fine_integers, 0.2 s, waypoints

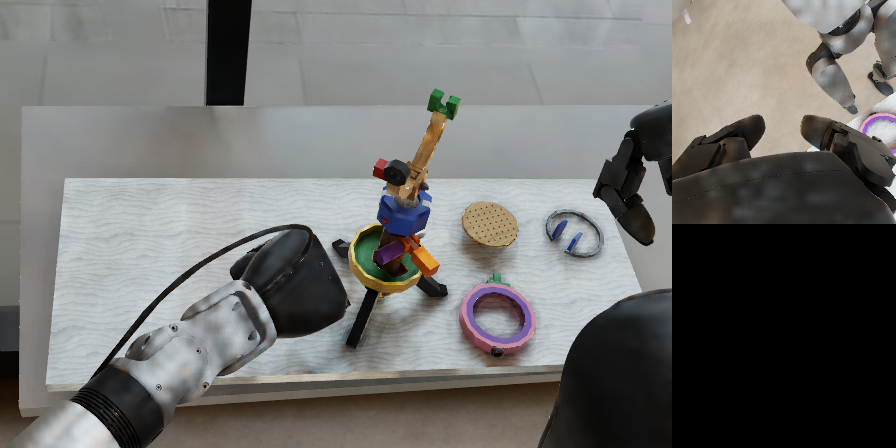R 258 -177 266, -70 -3 -71, 45 76 -47, 31, tips -21 79 124, -19 117 116, -53 60 56. L 296 126 95, 45 15 -88, 33 -94 0, 28, tips 3 64 128, 2 99 131, 42 40 58. Camera -135 202 780, 61 -16 -78, -8 -99 14
25774,-17697,26605,-8141,-22568,3746,3093,-2071,7904,12421,-1903,11744,11599,-5336,5990,5647,29558,12601,9540,-29281,-4949,-7490,2843,254,6366,12768,206,9946,13101,4234,4037,5844

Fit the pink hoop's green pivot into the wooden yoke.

25774,-17694,26599,-8131,-22556,3750,2848,-2087,7835,12436,-1892,11711,11590,-5334,5990,5639,29634,12623,9848,-29317,-5034,-7565,3440,241,6431,12756,186,9867,13080,4234,4038,5841
